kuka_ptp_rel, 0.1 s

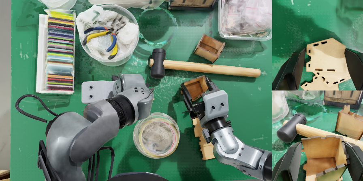R joints -80 -93 110 -45 75 -30 -38, 290 -134 56, 90 29 -32, 30 -95 -5, 52. L joints -143 18 -130 4 95 -56 41, 265 67 14, 4 27 -96, 100 -1 3, 54. Camera 162 12 742, 16 0 -99, -2 -100 0

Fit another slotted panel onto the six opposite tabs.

R: PTP_REL {A1 -1.07, A2 -0.86, A3 -0.17, A4 3.21, A5 0.96, A6 0.73, A7 9.20}
R: GRIP(37.3)
L: PTP_REL {A1 0.01, A2 0.22, A3 0.03, A4 -0.24, A5 -0.09, A6 0.09, A7 -0.39}
L: GRIP(39.3)
